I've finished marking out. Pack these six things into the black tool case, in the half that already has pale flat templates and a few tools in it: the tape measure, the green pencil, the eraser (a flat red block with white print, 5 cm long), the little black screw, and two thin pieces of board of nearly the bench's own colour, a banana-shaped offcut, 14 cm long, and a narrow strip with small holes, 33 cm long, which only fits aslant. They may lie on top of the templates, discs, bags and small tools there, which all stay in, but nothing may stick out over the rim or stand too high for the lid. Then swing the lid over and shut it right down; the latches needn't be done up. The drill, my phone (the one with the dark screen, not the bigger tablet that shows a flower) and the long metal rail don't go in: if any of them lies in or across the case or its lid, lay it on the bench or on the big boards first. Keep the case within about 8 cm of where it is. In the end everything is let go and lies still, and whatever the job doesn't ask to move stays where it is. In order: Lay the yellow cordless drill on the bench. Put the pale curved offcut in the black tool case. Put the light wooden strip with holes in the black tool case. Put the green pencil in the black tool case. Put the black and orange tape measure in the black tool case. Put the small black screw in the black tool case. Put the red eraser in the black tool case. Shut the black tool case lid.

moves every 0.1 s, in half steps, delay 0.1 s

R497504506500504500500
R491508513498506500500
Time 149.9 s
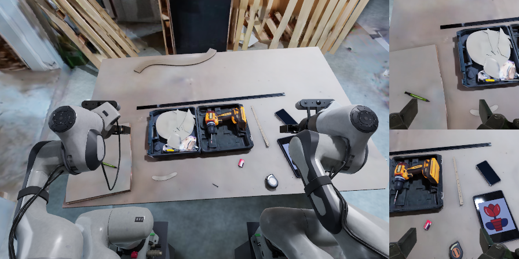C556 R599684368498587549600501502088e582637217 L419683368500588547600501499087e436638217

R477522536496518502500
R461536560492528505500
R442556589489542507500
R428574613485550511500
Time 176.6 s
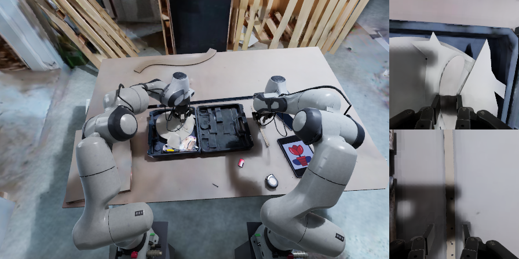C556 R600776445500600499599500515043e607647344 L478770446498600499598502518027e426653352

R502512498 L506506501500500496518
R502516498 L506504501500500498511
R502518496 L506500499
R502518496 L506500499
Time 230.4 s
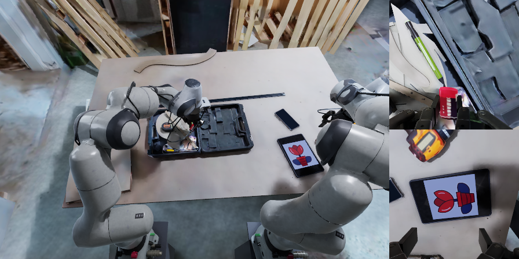C556 R658729391480598498509500400086e602615305 L489757426498600501591502458027e433633337

L359470566
L361468566
L363474566494502497490
L365482568494500495490
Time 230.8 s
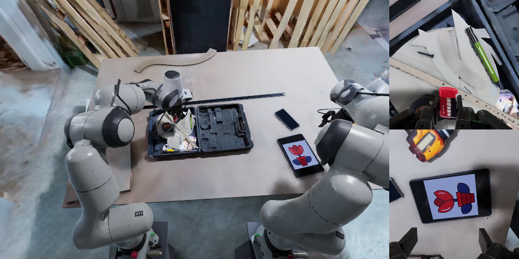C556 R658729391480598498509500400086e602615305 L465753439496600503591505458027e427634337

L385512562491500493490
L403542557491502491490
L441566537491502491490
L470578523491504491490
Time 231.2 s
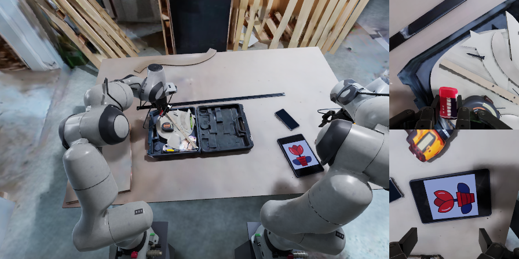C556 R658729391480598498509500400086e602615305 L446756449496600503591505459027e422638341

L493570511493504491490
L503556508495504492490
L505538506500504496490e505520516
L503526506e509512509
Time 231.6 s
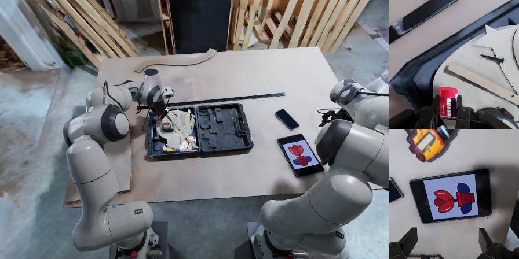C556 R658729391480598498509500400086e602615305 L445767449499600499591500460027e420644345

L502514504
L504506502
hold
hold
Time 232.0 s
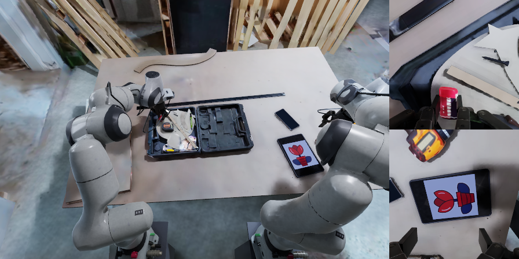C556 R658729391480598498509500400086e602615305 L445769450498600500591501459027e421646347

hold
hold
hold
hold
L504498500
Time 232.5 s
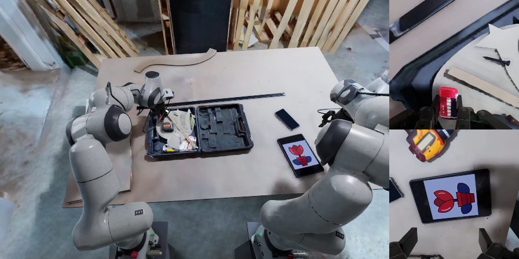C556 R658729391480598498509500400086e602615305 L444769450498600500590502457027e421646347

L506498497
L504498498
L504500498
L504500498498500496521
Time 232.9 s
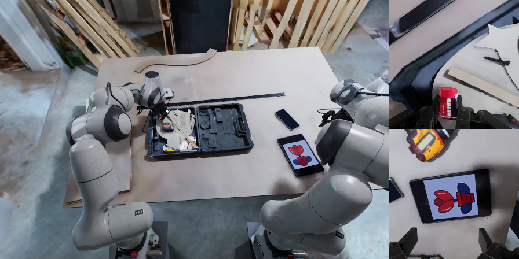C556 R658729391480598498509500400086e602615305 L444769450498600500590502457027e421646347

L504498498498500496521
L504498498498498496521
L504498498498498498513
L504492496
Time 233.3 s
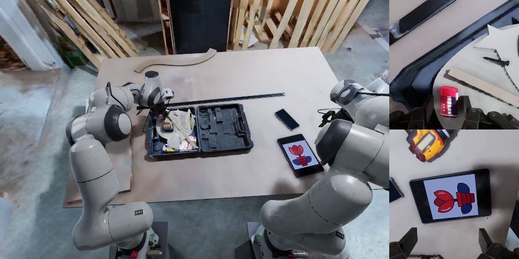C556 R658729391480598498509500400086e602615305 L444769451499600501590501457047e421646347

L504484496
L515458491
L525432486
L563418468498494498500
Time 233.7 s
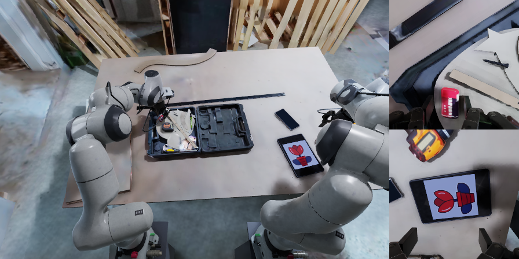C556 R658729391480598498509500400086e602615305 L446766452500600502590501457047e422644346

L598410451498488498500
L631428432496482500500
L647452417496478502500
L653474410496476502500
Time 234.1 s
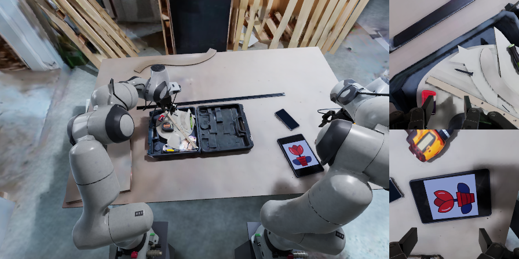C556 R658729391480598498509500400086e602615305 L463756449501600503592500461047e427640343

L651486411496476502500
L647490415498476502500
L644490421500476500500e564474474
L642488425502474500500
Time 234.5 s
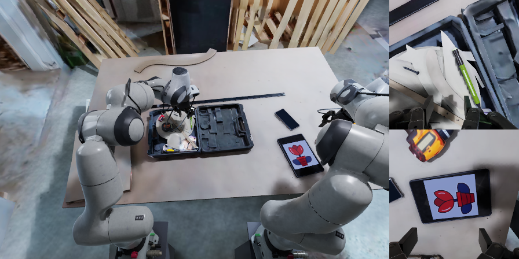C556 R658729391480598498509500400086e602615305 L489755439501600503595500469047e437638341

L640486430502474502500
L637486432502474502500
L637486436502474502500
L637484442504474502500
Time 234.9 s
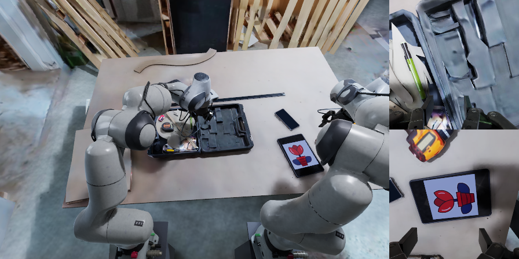C556 R658729391480598498509500400086e602615305 L513755429501600504598500478047e447637339

L638486448504474502500
L640490450502474502505
L642496453502474504505
L643502455500476504505
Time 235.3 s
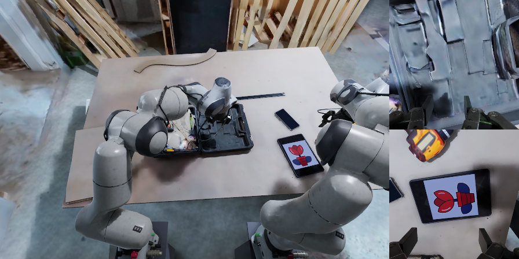C556 R658729391480598498509500400086e602615305 L537752420502600506599499488052e458639337

L643506459500476504500
L643508461503476506500e596564498
L642510466503474506500e600574493
L632520470503474506500
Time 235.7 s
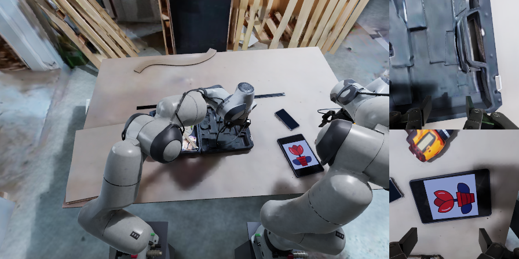C556 R658729391480598498509500400086e602615305 L560752412502600507600498497053e470646336

L622530471503474506500
L591546482500480504500
L562558495500484504500
L529560508500488504500
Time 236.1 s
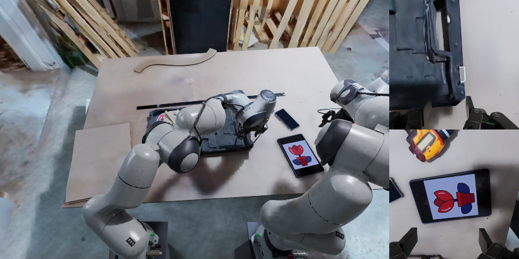C556 R658729391480598498509500400086e602615305 L578757405501600508600499503053e482656335

L507554515500488504500
L493542517500490504500
L491530515502490504500
L493518513502492504500
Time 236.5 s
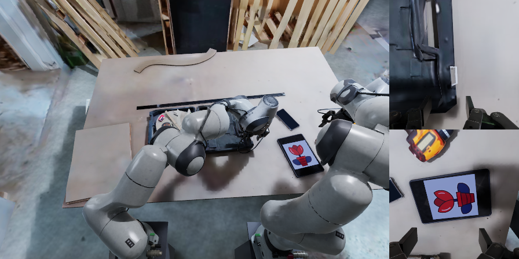C556 R658729391480598498509500400086e602615305 L580765406501600507600499505053e485662335

L495510510504492504500
L495506508504492504500
L495504508504494504500
L495502508504494504500
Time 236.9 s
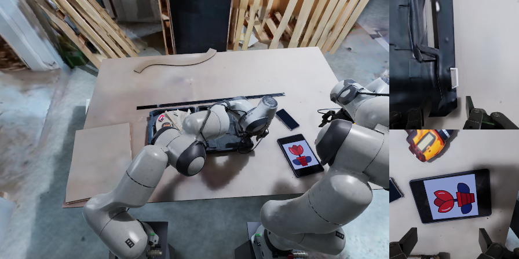C556 R658729391480598498509500400086e602615305 L580766406501600506600499505053e486664336

L493502509504494504500
L493502509504494504500
L493502509504494504500
L493502509504494504500
L493502509504494504500
L493502509504494504500
L496502504
hold
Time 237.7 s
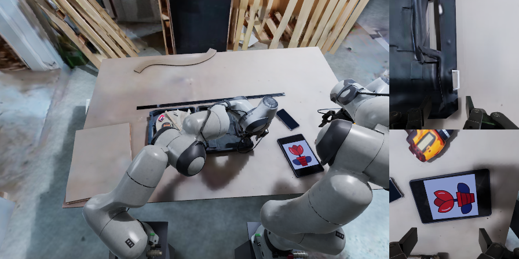C556 R658729391480598498509500400086e602615305 L579766407499600508600500507053e486664336

hold
hold
hold
hold
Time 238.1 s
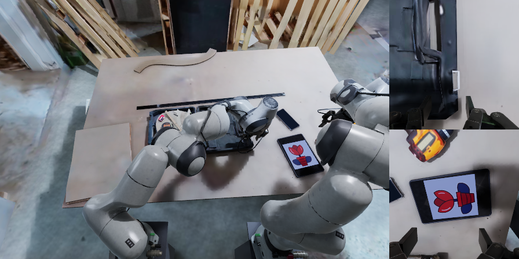C556 R658729391480598498509500400086e602615305 L579766407499600509600500508053e486664336

hold
hold
hold
hold
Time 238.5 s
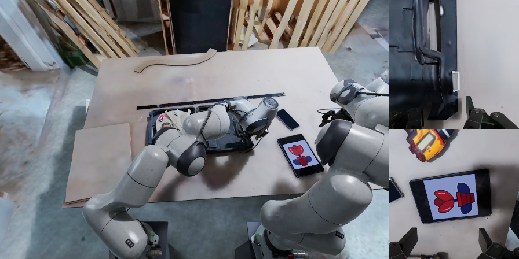C556 R658729391480598498509500400086e602615305 L579766407499600509600500508053e486664336

hold
hold
L500506500
L500512500
L500524498
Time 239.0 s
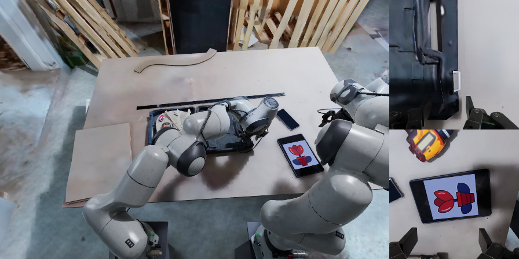C556 R658729391480598498509500400086e602615305 L579766407498600509600501508053e486665336

L502532500
L504536500
L506536501
L508532503
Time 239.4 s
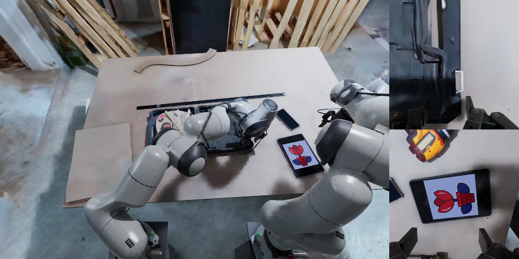C556 R658729391480598498509500400086e602615305 L578771406497600507600503508053e486666336

L510526505
L511518507
L509512509
L509506509
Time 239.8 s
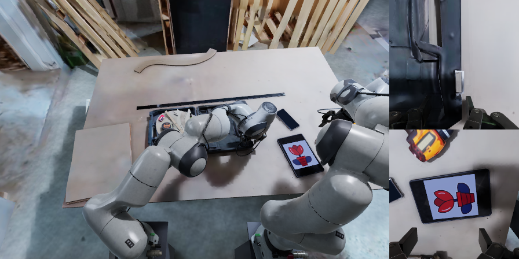C556 R658729391480598498509500400086e602615305 L578774406497600507600503508053e487668337

L509502509
L509502507504500496460
L509502507504500496460
L507502507504500496460
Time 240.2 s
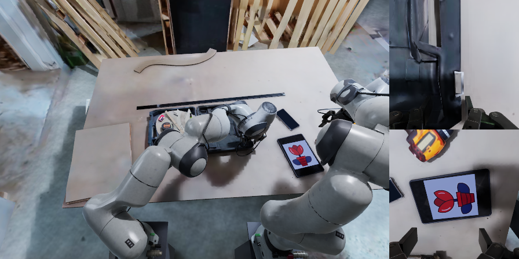C556 R658729391480598498509500400086e602615305 L578774406497600507600502509034e487669337

L507502507504500496466
L507502507504500496478
L507502507504500496478
L507502507502500496478
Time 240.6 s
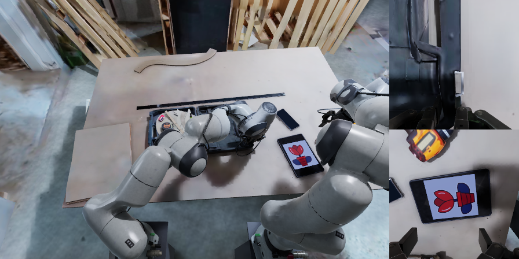C556 R658729391480598498509500400086e602615305 L578774406497600507600502509022e486668337

L507502507
L507502507
L507502507
L507502507
L507502507
L507502507
L507502507
L507502507
L507502507
L507502507
L507502507
L507502507
L507486507503500490490
L509470507505500484490
L506444505504500474490
L502420500503500468490
L491386491502500458490
L481360484502502452490
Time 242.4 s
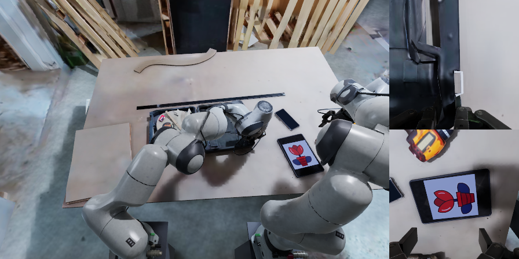C556 R658729391480598498509500400086e602615305 L581770410509599511599490509022e481661338

L462336477501502444490
L445320469501504438490
L422318463502506434490
L406322458504506433490
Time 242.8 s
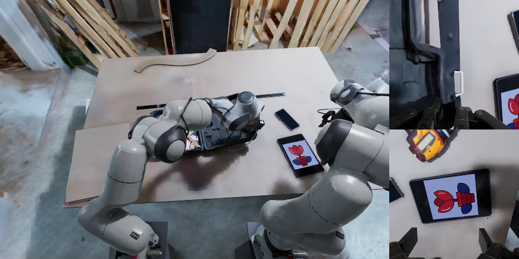C556 R658729391480598498509500400086e602615305 L578747411539591512591459510022e463645339

L392342457507504437490
L408388460506504457490e362420458
L408406460507502461490e363448466
L431440464506502475490
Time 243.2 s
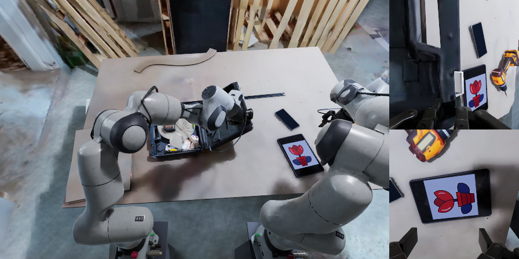C556 R658729391480598498509500400086e602615305 L567725410565575514574434508022e439633337

L416434463505502467490
L433452468504502476490
L413436467505502461490
L393430469506502449490
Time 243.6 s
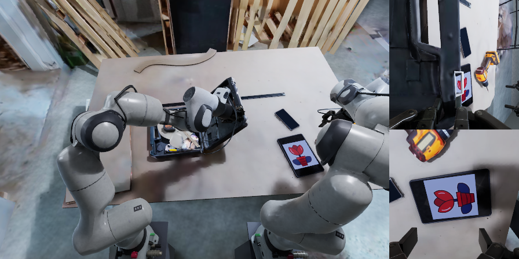C556 R658729391480598498509500400086e602615305 L557715408575565516564424507022e420634335

L369418467507502437490
L347418467506504429490
L332422466506504425490
L329436469507502423490
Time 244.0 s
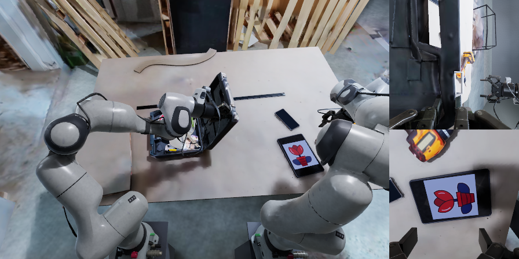C556 R658729391480598498509500400086e602615305 L541705406588545517545411505022e395646334

L327446471507500423490
L335462470508500427490
L341474474508500431490
L351486477506498435490
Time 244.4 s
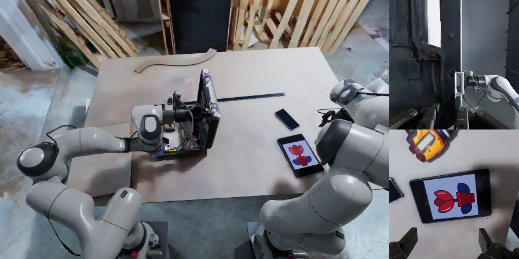C556 R658729391480598498509500400086e602615305 L514697403598509516509400501022e364683319

L362494478507498439490
L374502481505496447490e468612368
L382506484504496455490
L394510485501496470490
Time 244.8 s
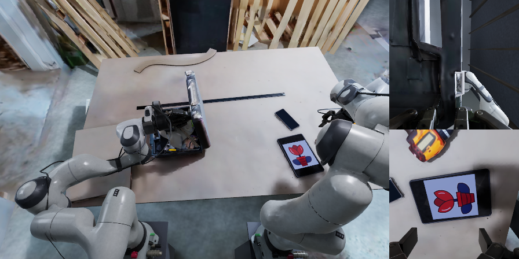C556 R658729391480598498509500400086e602615305 L494699400597480516480402498022e356707300

L400512487500498478490
L411512490499498494517e478432438
L417512491499498506517e477388448
L423514491498500524531
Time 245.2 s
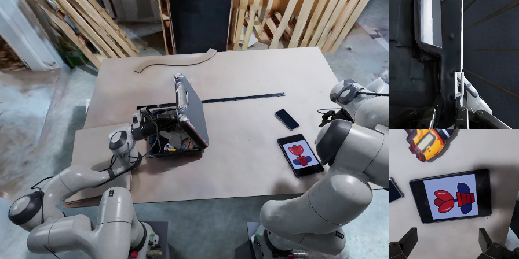C556 R658729391480598498509500400086e602615305 L480702400594472517471404498030e354707288

L430520482498506542523
L445530471497510552525e494282476
L455536468493514559513e505278484
L461540467493514559523
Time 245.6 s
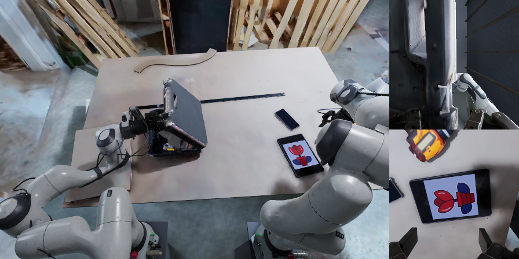C556 R658729391480598498509500400086e602615305 L468706401598489517489401497067e352691284

L463548469491514559511
L461554467491514555515
L455562468490512551505
L451570468490512547508
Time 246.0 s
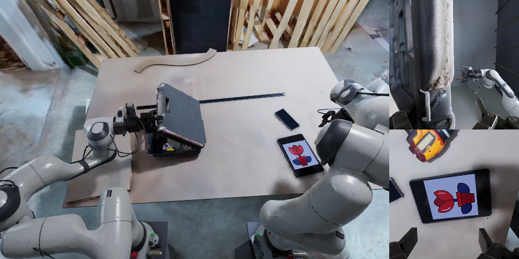C556 R658729391480598498509500400086e602615305 L461714401598514513514401500083e354672284

L451574468492510547500
L451582468492508545500
L451588468492506545500
L455594468490506543500e550398516
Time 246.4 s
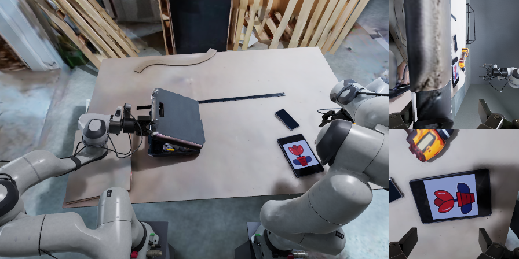C556 R658729391480598498509500400086e602615305 L453725400594534511534406502086e357661285

L457598470492504543500e550402524
L464602473492504541500
L468606477494506541500
L476604480497506534500
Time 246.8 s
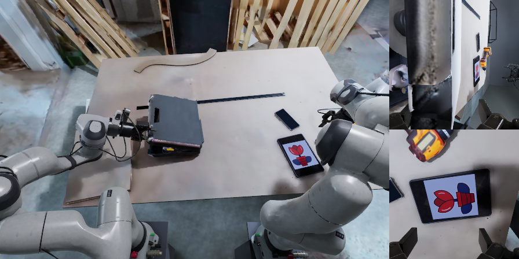C556 R658729391480598498509500400086e602615305 L446739398587549510549413506086e361653287

L480600482498506528500
L482592483500506522500
L484586483500506518500
L491566485501506514500
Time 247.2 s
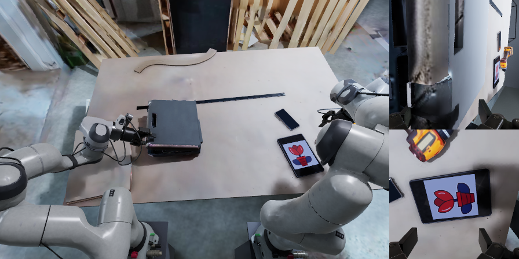C556 R658729391480598498509500400086e602615305 L442753397581558508557418507086e363651293

L495548486501506512500
L495530486503506508500
L493520487503506508500
L489516487503506506500e515476507
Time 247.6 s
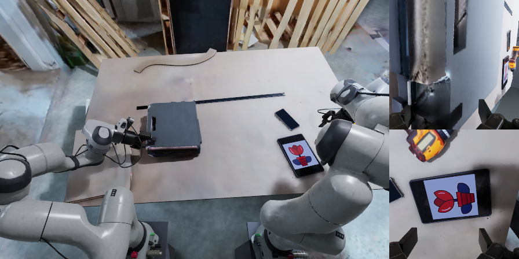C556 R658729391480598498509500400086e602615305 L441759397580560508559420508086e363652296

L485514485503504506500
L485514485502506504500
L485510485502506504500
L484508481502506504500
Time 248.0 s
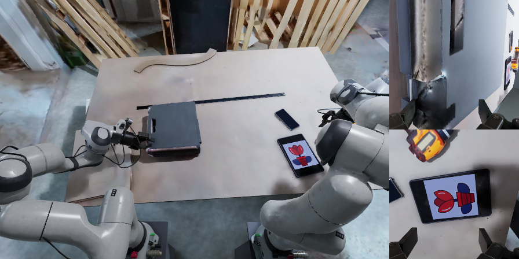C556 R658729391480598498509500400086e602615305 L438761398579560509560420507086e362653296

L484508479500506504500
L480506476500506502500
L476504474500508502500
L465500471500508502500
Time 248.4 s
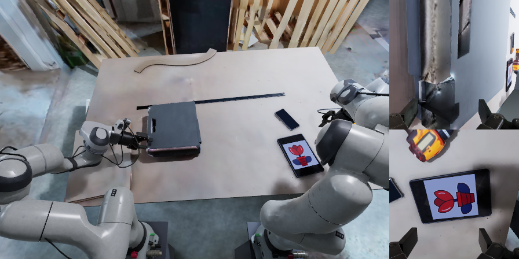C556 R658729391480598498509500400086e602615305 L435762398579561509560421507086e362653295

L455494470500508502500
L439482467500508502500
L427472466500508502500
L414452463500508504500
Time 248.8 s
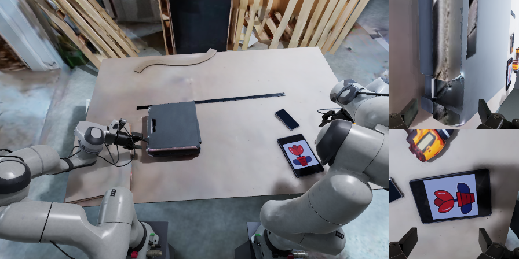C556 R658729391480598498509500400086e602615305 L427761398579560509560420507086e362653293

L410434464500508504500
L423418465501508506500
L437412465501508506500e545424464
L463428469500508504500e544428476
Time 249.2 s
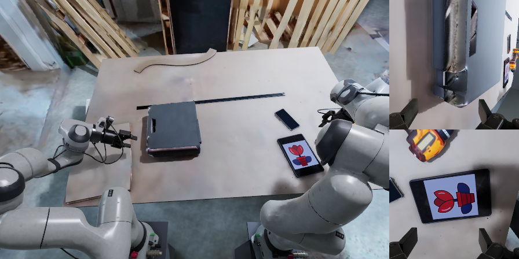C556 R658729391480598498509500400086e602615305 L413752396579560510560420507086e363650287

L485444471498508504500
L504464476498506500500
L516474479
L518480480
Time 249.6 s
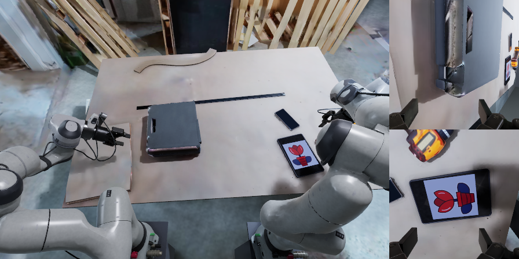C556 R658729391480598498509500400086e602615305 L409747395577563508562422507086e365646285

L518484480
L518484480
L518484480
L518484480
L518484480
L515486483
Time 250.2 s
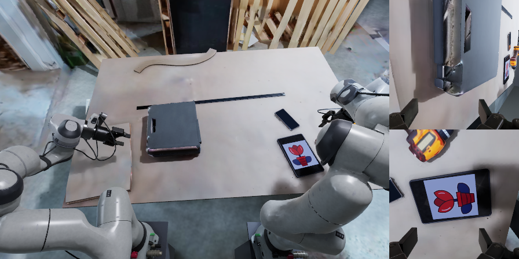C556 R658729391480598498509500400086e602615305 L410746395579561507561421506086e366644285

L509492485
L503496488
L501498492
L500498496
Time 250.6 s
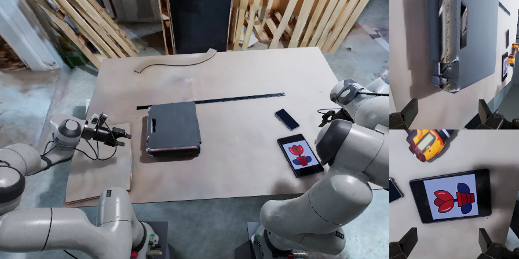C556 R658729391480598498509500400086e602615305 L411745393578562506562421506086e368642285

hold
hold
hold
hold
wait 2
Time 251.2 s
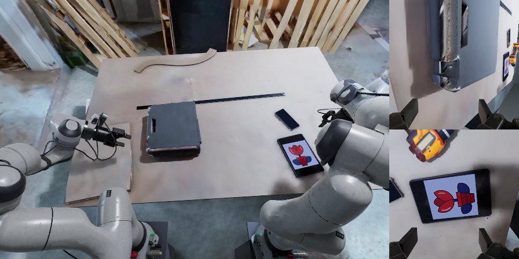C556 R658729391480598498509500400086e602615305 L411745392578562506562422506086e368641285

L502498502
L502498504
L502498504
L502498504
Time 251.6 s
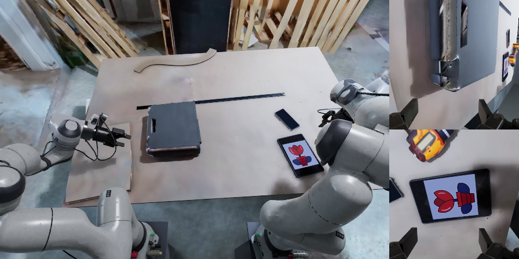C556 R658729391480598498509500400086e602615305 L411745392578562506562421506086e368641285

hold
hold
hold
hold
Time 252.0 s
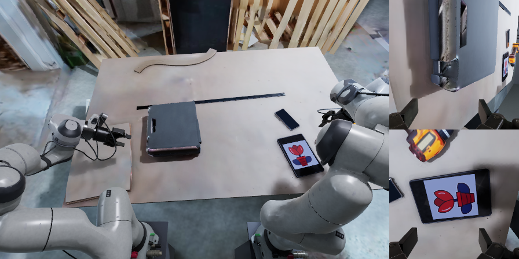C556 R658729391480598498509500400086e602615305 L411745392578562506562421506086e368641285

hold
hold
hold
hold
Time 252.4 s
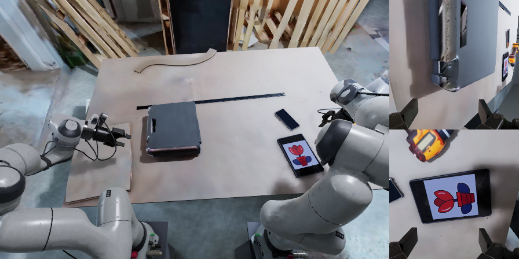C556 R658729391480598498509500400086e602615305 L411745392578562506562421506086e368641285

hold
hold
hold
